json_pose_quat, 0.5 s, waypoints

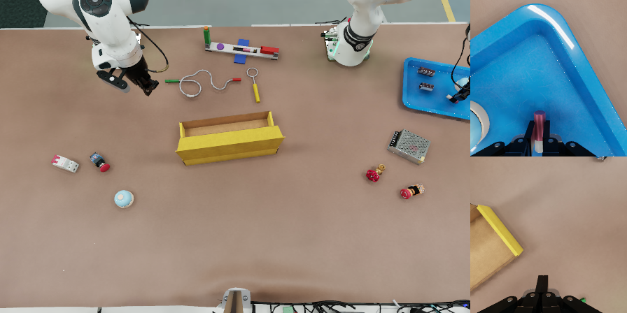R 340 -281 243, 0 1 -100, -47 -88 -1, 1. L 246 926 32, -1 -2 -100, 72 -70 1, 13. Camera 875 20 1044, -35 -1 -94, 0 100 -1
{"right": {"position": [0.340, -0.281, 0.243], "rotation": [0.003, -0.970, 0.244, 0.000], "gripper": 0.001}, "left": {"position": [0.246, 0.926, 0.032], "rotation": [0.009, 0.921, 0.389, -0.009], "gripper": 0.013}}

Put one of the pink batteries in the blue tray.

{"right": {"gripper": 0.000}, "left": {"position": [0.252, 0.933, 0.028], "rotation": [0.000, 0.921, 0.390, 0.003], "gripper": 0.000}}
